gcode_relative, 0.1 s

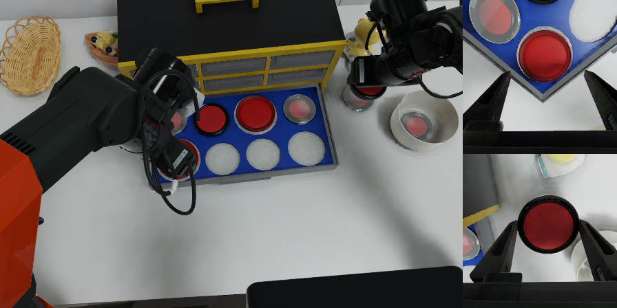R 414 -234 69, 34 -1 -94, -2 -100 0, 68. L 284 138 85, 13 -12 -98, -66 -75 1, 84. Camera 74 50 656, 34 -2 -94, -7 -100 0

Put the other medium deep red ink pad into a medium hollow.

T1 G91 G1 X0.0 Y0.0 Z0.0 A0.0 B0.0 C0.0 S52.8
T2 G91 G1 X0.0 Y0.0 Z0.0 A0.0 B0.0 C0.0 S83.5
